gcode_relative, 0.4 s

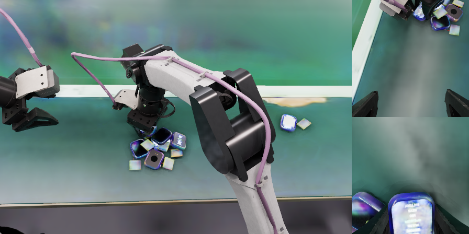R 359 26 19, -11 12 -99, 86 -48 -15, 40. L 342 231 150, 15 -59 -79, -97 -24 -1, 67. Camera -7 2 715, 50 -7 -86, -4 -100 6

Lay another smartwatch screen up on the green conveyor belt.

T1 G91 G1 X0.4 Y-0.1 Z35.9 A0.0 B-0.1 C0.0 S32.6
T2 G91 G1 X0.0 Y0.0 Z0.0 A0.0 B0.0 C0.0 S67.9
